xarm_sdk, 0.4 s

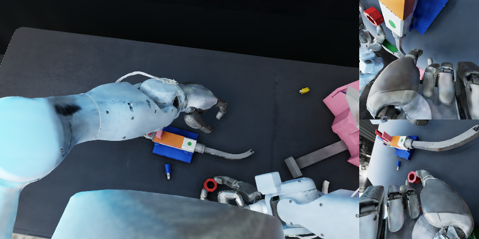R 286 -93 27, 66 67 -34, 71 -71 0, 30, tips -53 -74 198, -51 -111 199, -27 -76 98, -7 -80 92, 11 -87 83. L 458 -100 32, -27 -38 -88, 89 -44 -8, 28, tips -48 78 196, -47 114 196, -22 76 100, -3 78 94, 16 85 83. Camera 201 -15 773, 33 2 -94, 5 -100 0
right.set_servo_cartesian([286.1, -93.0, 27.2, -179.6, -69.9, 44.7])
right.set_gripper_position(268)
right.move_thumb(-53.3, -74.2, 197.6)
right.move_index(-50.6, -111.3, 198.5)
right.move_middle(-27.3, -75.6, 98.1)
right.move_ring(-7.1, -79.8, 92.3)
right.move_little(10.6, -87.4, 83.4)
left.set_servo_cartesian([458.2, -99.6, 31.9, -174.6, 27.6, 66.2])
left.set_gripper_position(243)
left.move_thumb(-47.5, 78.1, 196.5)
left.move_index(-46.7, 114.0, 196.4)
left.move_middle(-22.1, 75.8, 99.6)
left.move_ring(-2.7, 77.8, 94.5)
left.move_little(15.8, 84.7, 83.4)

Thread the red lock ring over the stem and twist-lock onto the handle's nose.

right.set_servo_cartesian([286.9, -93.0, 52.5, -179.8, -70.0, 44.8])
right.set_gripper_position(0)
left.set_servo_cartesian([458.0, -99.6, 31.8, -174.6, 27.6, 66.3])
left.set_gripper_position(259)
left.move_thumb(-47.3, 78.4, 196.3)
left.move_index(-46.5, 113.5, 196.3)
